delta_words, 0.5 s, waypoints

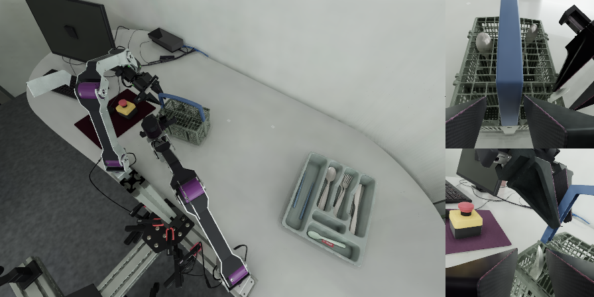R -295 675 585, -25 25 93, 91 -26 32, 29. L -285 652 661, 68 69 -26, -37 1 -93, 34. Camera 816, 0 85 52, 100 1 0

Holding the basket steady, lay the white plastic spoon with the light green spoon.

R right 4 away 2 tipaway 0 close 1 L down 1 near 1 tipleft 1 close 1
